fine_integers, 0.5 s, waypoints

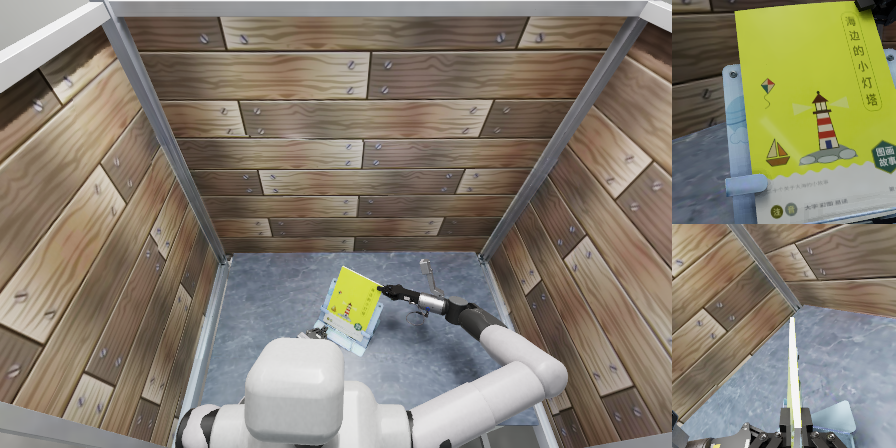R 456 -203 210, 38 91 -17, 70 -41 -59, 7. L 380 -3 30, 79 -57 -22, -59 -80 -7, 4. Camera -86 -48 1173, 66 0 -75, 1 -100 0
45649,-20289,20998,-17772,-4856,-9625,675,37990,-300,2950,20839,-7526,17146,369

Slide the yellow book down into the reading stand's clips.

45036,-19957,19974,-17813,-4836,-9581,0,37989,-302,2951,20829,-7530,17139,0
